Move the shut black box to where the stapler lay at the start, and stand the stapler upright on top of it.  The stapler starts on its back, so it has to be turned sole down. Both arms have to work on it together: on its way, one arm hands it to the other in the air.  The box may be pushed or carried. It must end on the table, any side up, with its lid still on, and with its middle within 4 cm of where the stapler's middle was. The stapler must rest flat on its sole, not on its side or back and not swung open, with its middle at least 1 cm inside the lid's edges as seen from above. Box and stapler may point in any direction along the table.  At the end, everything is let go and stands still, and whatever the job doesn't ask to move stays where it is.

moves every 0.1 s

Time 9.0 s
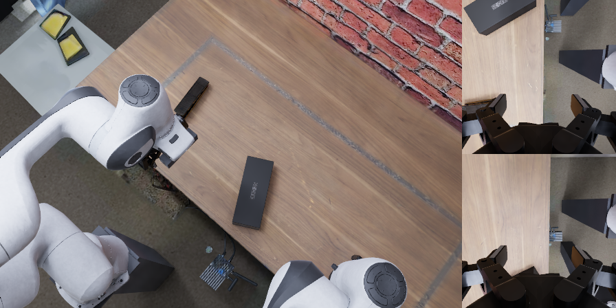C573 R559757250498600501433499426085e482672161 L462758329500600498434498425085e385673241

R495507507501499501500 L500507508500492499500
R490513513 L500513516501484497500
R485520520502497502500 L500520523500477496500
R481525524502497502500 L498526526500474496500
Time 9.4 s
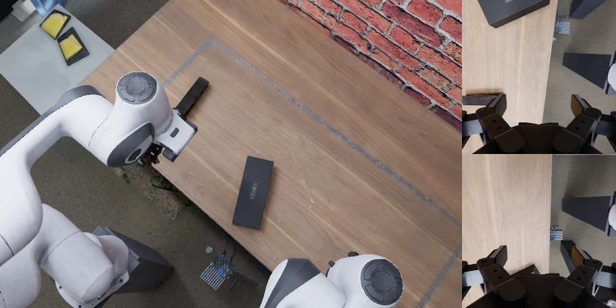C573 R557759253497600502434500425085e483672162 L462759334503600500445502417085e387672242

R479529526502497503500 L499530526499472495500
R479529525502497503500 L500531526499471495500
R480529525502497503500 L500530525498471495500
R480528525502498503500 L500529525498471495500
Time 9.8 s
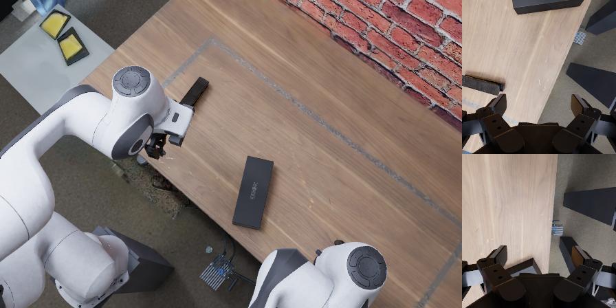C573 R552766259494600503437499422085e487670165 L462766342507600502470504405085e393670246

R480528525502498503500 L500529525499471495500
R480528525502498503500 L500529526499471495500
R480528525502498503500 L500529525499471495500
R480528525502498502500 L500529525499472495500
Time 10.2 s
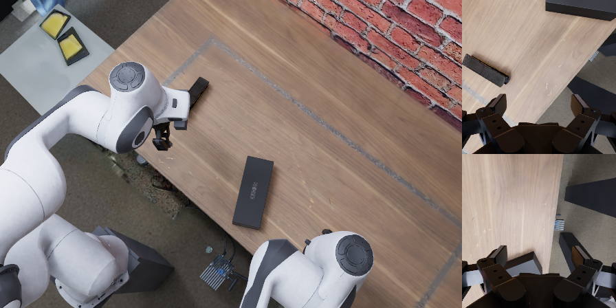C573 R547772266492600505440499420085e491668169 L462773351512599505497506400085e399667252

R480528524502498502500 L500529525499472495500
R479528524502498503500 L500530525499471495500
R479528524502498503500 L500530525499471495500
R480528524503498503500 L500530525500471496500
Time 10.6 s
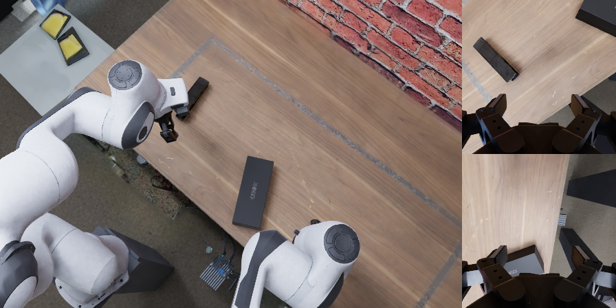C573 R542779273489599507442499419085e495666175 L462779359515598510525506403085e404665259

R480528524503498503500 L500530525500471496500
R480529524502497503500 L500529525499471495500
R480529523502497503500 L501529526499472495500
R480528524502496503500 L500529527499472495500
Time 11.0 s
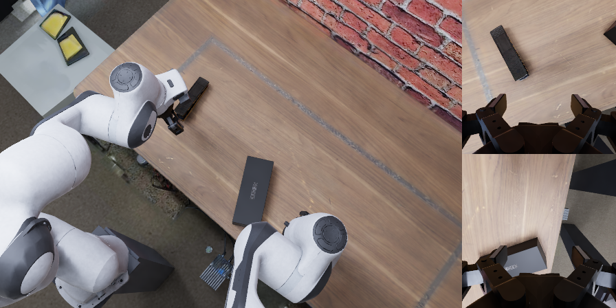C573 R536786279487599509443500418085e499665181 L462786366516597515551505414085e409665267

R482526524502496503500 L501527527499473495500
R485523522502496502500 L502524525499476496500
R487520521502497502500 L503521522499479496500
R491514516502497502500 L503516516499485497500
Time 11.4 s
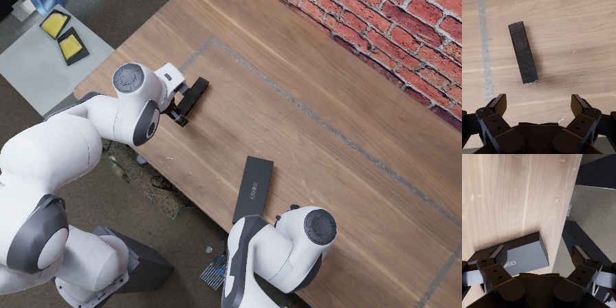C573 R532791284485598509445500416085e503665188 L461792372516597520569503427085e413665275

R492512514502498502500 L503513514499488498500
R494510512502498501500 L503512512499489498500
R493510512 L502511512499489498500
R493510511 L501511511499490498500
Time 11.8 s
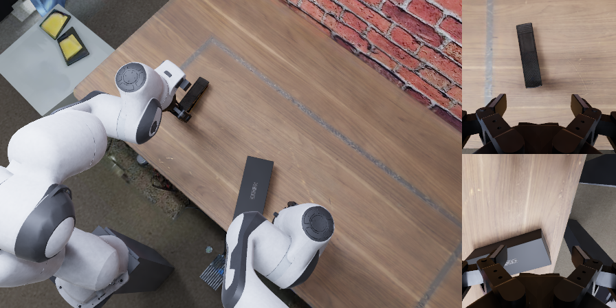C573 R531794287484598510446500416085e504665191 L462794375516596521575502434085e415665279

R492511511501498501500 L501512511499490498500
R492511511501498502500 L501512511499491498500
R493510511501498502500 L501511510499492499500
R495508509 L501509507499494499500
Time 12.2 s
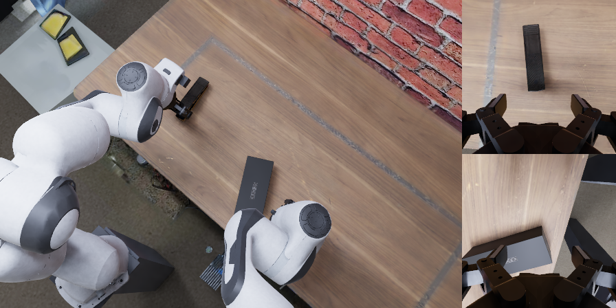C573 R529795288483598510447499415085e505665194 L462796377516596522580501440085e416666282

R497506507 L501507505500496499500
R497505506 L501506504
R498504505 L501505503
R498503504 L501505502
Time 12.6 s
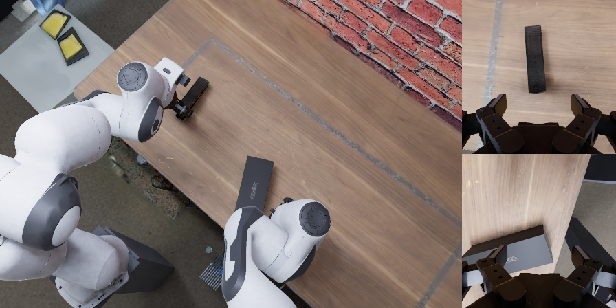C573 R529796289482598510448500415085e505665195 L462796378516596522581500441085e417666283

R499503503 L501505502
R499501501 L501503501
L501502501
hold
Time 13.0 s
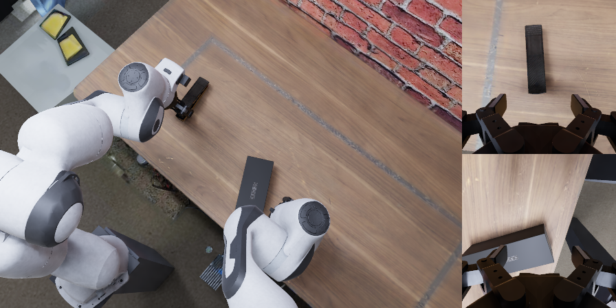C573 R528797290482598511448500415085e506665196 L462798378516596522582500442085e417666284

hold
hold
hold
hold
R500514502503500503500 L505509509500499500500
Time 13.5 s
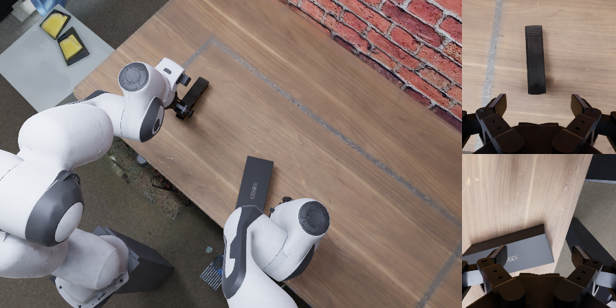C573 R528797290482598511448500415085e506665197 L462798379516596522582500443085e418667285

R499529505505500507500 L510518518500498500500
R500535504505500508500 L512522522499497501500
R502546503504500508500 L515529527499497501500
R502549504504500508500 L516532530499497501500
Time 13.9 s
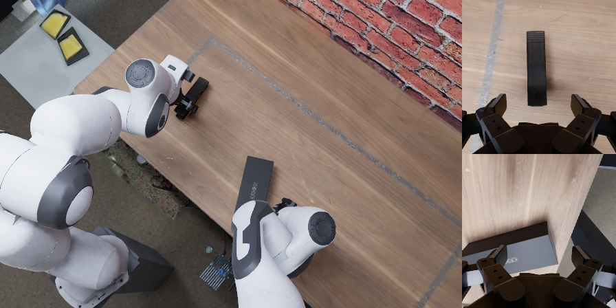C573 R527805292473595518447501415085e509667204 L465803384516596523584499446085e421669292

R501543506504500507500 L514529527
R501539508503499506500 L513530524
R501534509502499505500 L511528519501500502500
R501529509502499504500 L509525516
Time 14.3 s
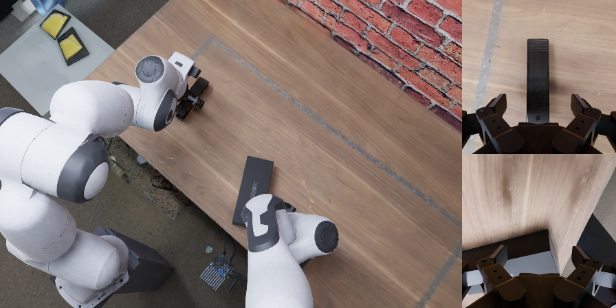C573 R527817292467592521447500415085e514670215 L468811390515596522585499448085e425674303

R502522508 L507519511
R502518506 L505516509
R502515506 L503513507
R501513505501500501500 L502511506
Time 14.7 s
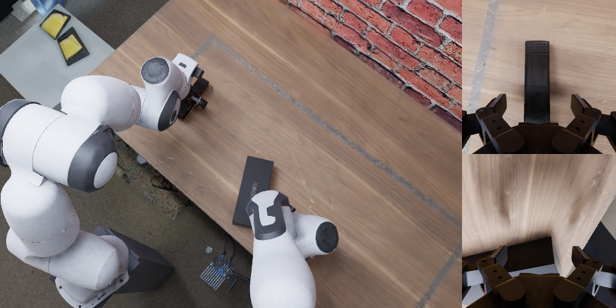C573 R527822293466591521448500415085e516673221 L470816392515596522585499448085e427677308

R500513505 L502510505
R500512504 L502510505
R500512504 L502510505
R501512504501500502500 L502510505
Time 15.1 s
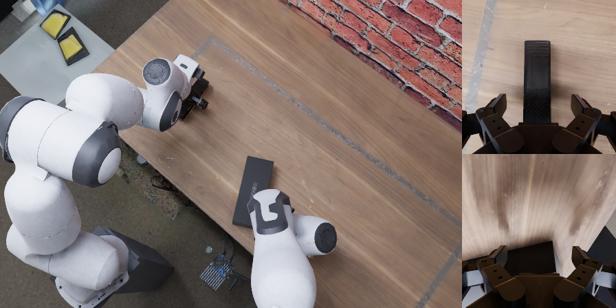C573 R527825293465591522447500415085e517674224 L470819393515596522585499448085e428678310

R501509504 L501507504
R502506504 L501504503
R502503504 L500502503
R501501504 L500500502
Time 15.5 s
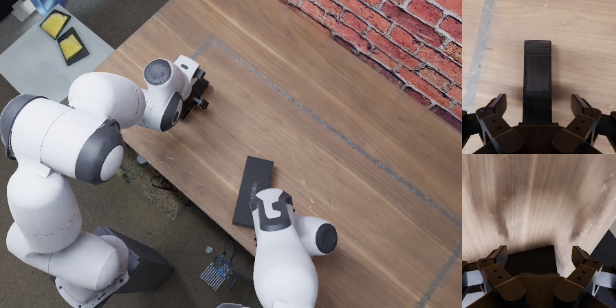C573 R527827294465591522447500415085e518675225 L471820393515596522585499448085e429679311

R500500503 L500500502
R499500503
R500501502
hold
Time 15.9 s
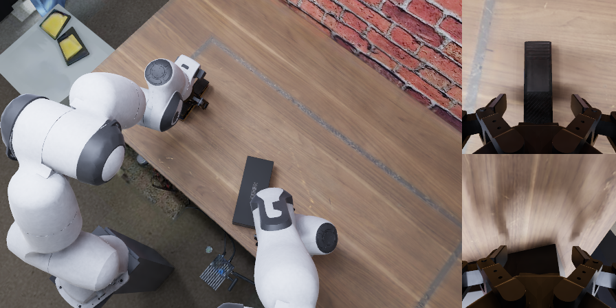C573 R527827294464591523447501415085e519675225 L471820393514596523585500447085e429679311

hold
hold
hold
hold
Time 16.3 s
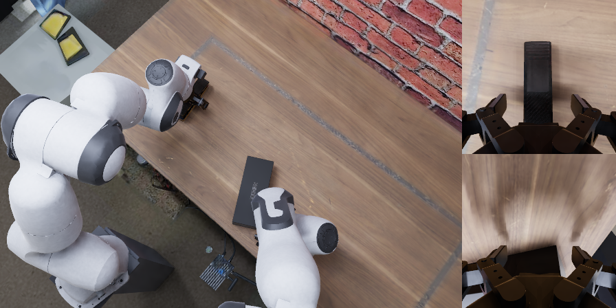C573 R527827295464591523447500415085e519676226 L471820394514596523585501447085e430679311

hold
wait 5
R493499509 L500500500500499500460
R487499519 L500501501500499500460
R483499526 L500501501500499500460
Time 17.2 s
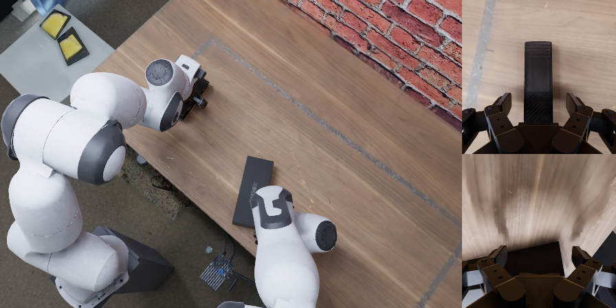C573 R526827297464590523448501414085e519676226 L471820394514596523585501447067e430680311

R480501530 L500501501500499500460
R477504534 L500500500500500500460
R476506538 L500500500500500500460
R481506532498502498500 L500500500500500500460
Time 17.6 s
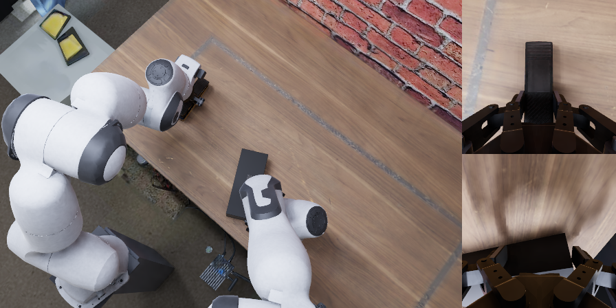C573 R519826306462589524448501414085e518678230 L471820394514596523585500448035e430680311

R481508534498501498500 L500500500500500500465
R481508537498501497500 L500500500500500500465
R485508531498502497500 L500500500500500500465
R485507533498502497500 L500485500499500500490
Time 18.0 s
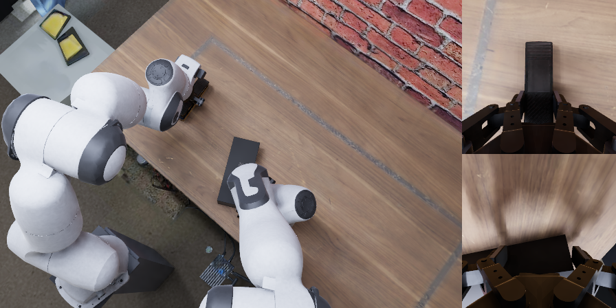C573 R513827316461589524449500414085e516681235 L471820394514596523585501448035e430679311

R484506533498502497500 L500470500498499500490
R485505533498502497500 L500460500497499500490
R484505534498502497500 L499448498493496499490
R483505535499501496500 L497441496488494499490
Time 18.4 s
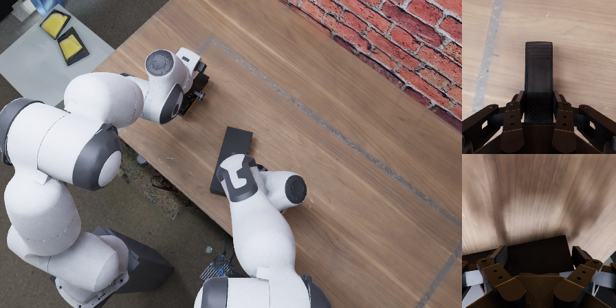C573 R507827324461589523448499414085e515684239 L471813395513597520586499449035e428677307

R484506535499501496500 L496439495486493499490
R483506536499502496500 L496438495484491499490
R483506538499502497500 L496440495482490498490
R485506536499502497500 L497446494483491498490
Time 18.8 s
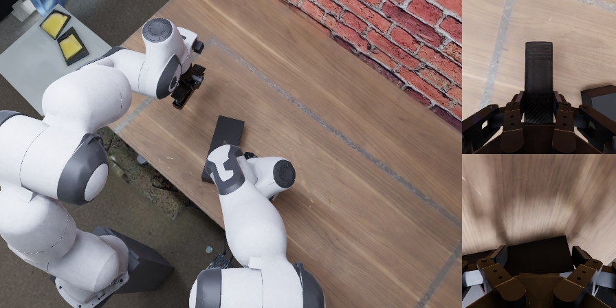C573 R501827334461589523449500414085e513687243 L470797395511599506590493457035e424673301

R484505539499502497500 L498452495481490497490
R482505542499502497500 L498457496479489497490
R485505535499502497500 L500467496483491497490
R483505537499501497500 L501471499482491496490
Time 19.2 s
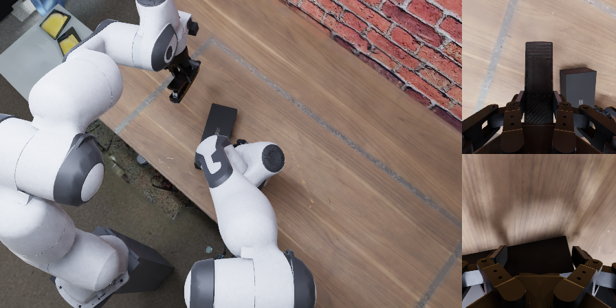C573 R495827344462590523448501414085e510692248 L468785395511599491594487468035e423672300

R481505539498501497500 L503476499480490496490
R485505533498501498500 L504482499482492496490
R482505536 L504483502482491496490
R480505539 L505483502480490496490
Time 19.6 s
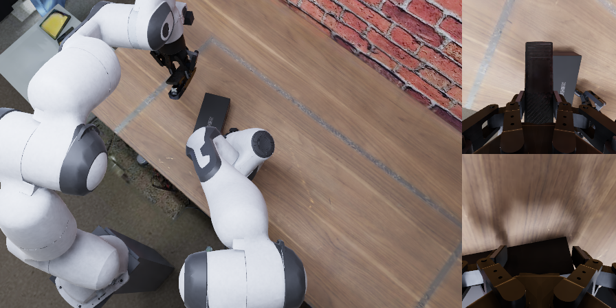C573 R490827353462590523448501414085e507696252 L467781395512596476596482480035e423674305

R484504533498501498500 L505485502482492496490
R482504537498501498500 L505484503481492496490
R480504539498501498500 L505484503480490495490
R483504534498501498500 L506485502482492495490
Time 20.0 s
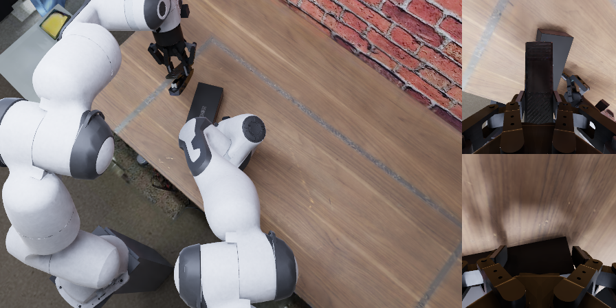C573 R484827362462590523448500414085e504702256 L466779395515591462598480492035e424679312

R481503537499501497500 L506484503482491495490
R480503540499501497500 L506483503480490495490
R483502535499502497500 L507484503482492495490
R485502531499502498500 L507484504481491495490
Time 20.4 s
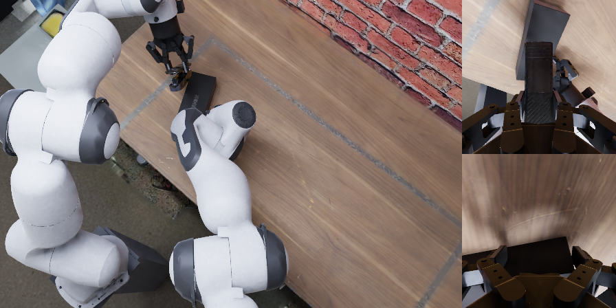C573 R478827371462590523448500414085e501708259 L465777396519584449598480505035e424684319

R488502527499501497500 L507483504478490494490
R500496509498501498500 L507482503476488494490
R510490492499501498500 L506481504474487494490
R514476485499503501500 L506482505476488494490
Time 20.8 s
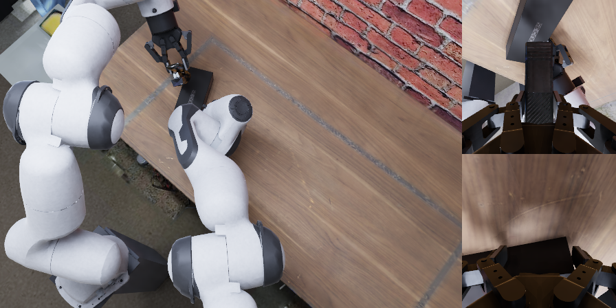C573 R477826375462589523448500415085e501710260 L466775395527571435596483521035e424692328

R515462482500504503500 L507483505479490494490
R513450480501504506500 L508483505481491494490
R508458481501502505500 L508482504486494494490
R508457482501503509500 L508481503485493494490
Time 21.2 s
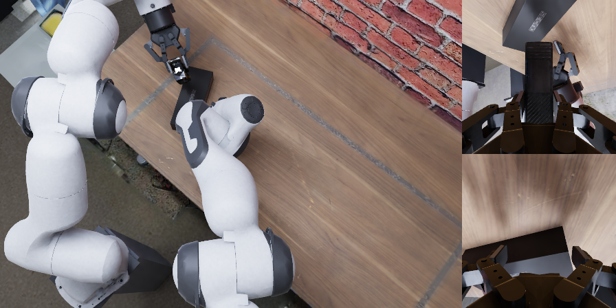C573 R481816374458587527444499417085e505703256 L466775396534559427594487533035e422700335

R508457485502504513500 L507479502484492493490
R508461487502504513500 L507478502484492493490
R512458490503504515500 L506479502482491493490
R513455493503505518500 L506479502479489493490
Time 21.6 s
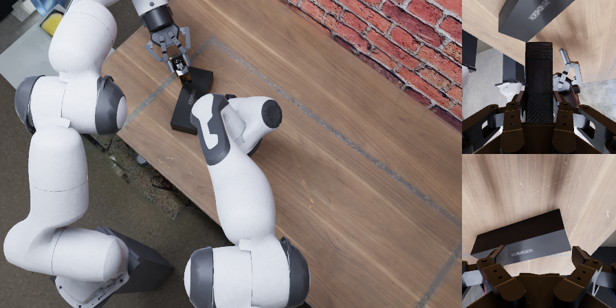C573 R484804374447578533440493420085e510698252 L467774396540548422590493543035e421706339

R509465492502504514500 L506480502483491493490
R510464493503505515500 L505480502482491492490
R509462495503505517500 L506478502480490492490
R505470493503504513500 L505477502484492492490
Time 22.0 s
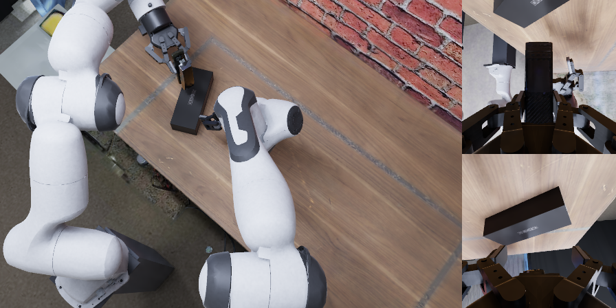C573 R488793375437566540437486424085e517695249 L468774396549534420585501552035e418711342

R508466494503504514500 L505477502482491492490
R509462495503505516500 L505476501481490492490
R506469494502504513500 L505476501484492492490
R509466495503505515500 L504477501483491492490
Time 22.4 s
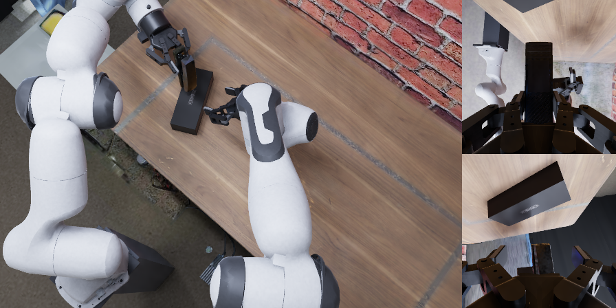C573 R491783377429554546436479427085e521693247 L469774396556522420580509559035e416715344

R509462495503505517500 L504476500480489492490
R505470494503504513500 L504476499483491492490
R504467496503504514500 L503476498481490492490
R501464499503505517500 L504475497479488492490
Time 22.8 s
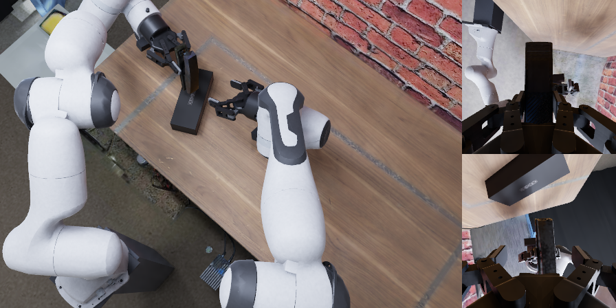C573 R494773379425539553435471429085e525692244 L471774396563509423575520564035e414717345

R488465506503505518500 L505473497478487491490
R478469512503505516500 L504474497478487491490
R473476514503504513500 L503474497481488492490
R470487516502502508500 L503473498483488492490
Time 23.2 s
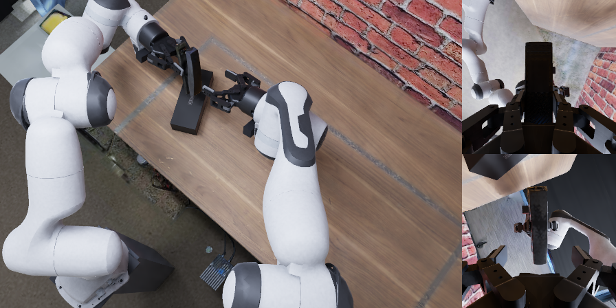C573 R490763383422523559437463432085e526691244 L472774396571493430568532566035e412717345

R473498517500501504500 L503472499484489493490
R478507518 L503471499486489493490
R481511518 L503471499488490494490
R487510515 L503472500492492494490
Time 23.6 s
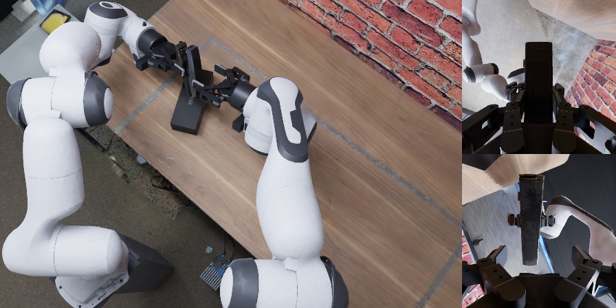C573 R483762386421520558439462431085e525694246 L472774395575484436564540565035e411716344

R489509513 L502472500496493494490
R490508512 L502472501498494494490
R490507512 L501472502499495494490
R489507511 L501473502499495494490
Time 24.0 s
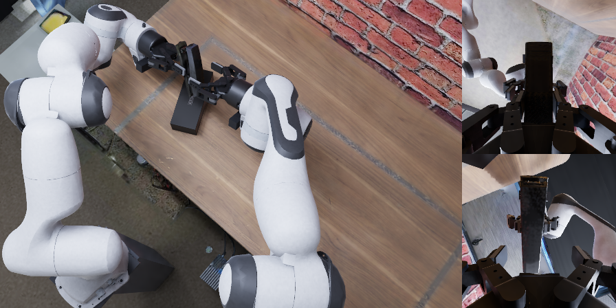C573 R481763388421520559439462431085e524696248 L473771395576481438563540566035e410715344

R489507511 L500478501500496496490
R489507511 L499486500500497497490
R490507510 L499493499
R493506508
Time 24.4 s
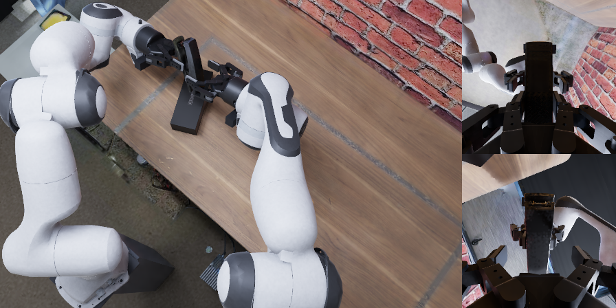C573 R479764390421520559439463430085e524697249 L473766395578478441562539568035e409711342

R495506506 L501503500
R496505505 L501504501
R497505505 L501503501
R497505504 L500502501
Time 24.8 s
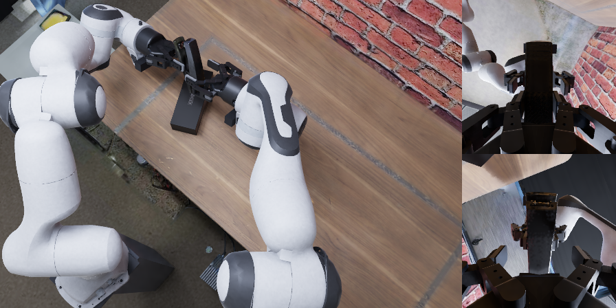C573 R479764391422520559438463431085e523697250 L473766395578478441562539568035e409711342

R496504503 L500502502
R497503502 L500502502
R498502501 L500502502
L500502501
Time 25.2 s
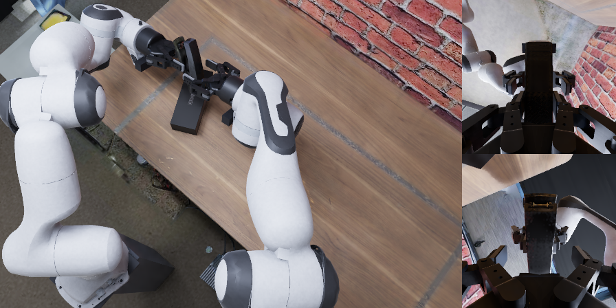C573 R477765391423521560437461432085e523698250 L473766395578478441562539568035e409711342

L500502502
R502501499 L500502502
R501501499 L500502502
L500502501
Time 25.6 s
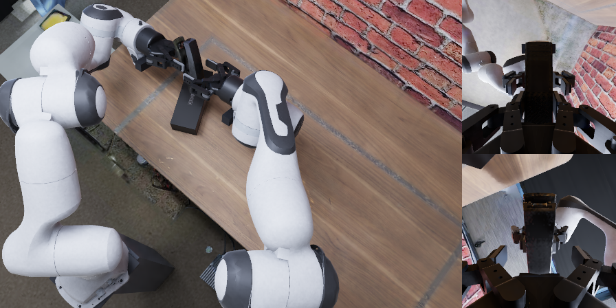C573 R477765391423522559437461432085e523698251 L473766395578478441562538568035e409711342

hold
hold
hold
hold
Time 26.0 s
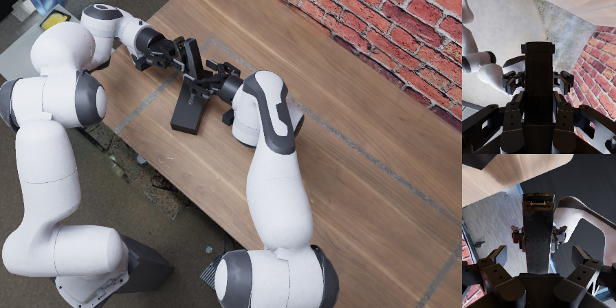C573 R478766391423522559437462432085e523698251 L473767395578478441562538568035e409712342

hold
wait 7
R500499499500500500460
R500499499500500500460
R500499499500500500460
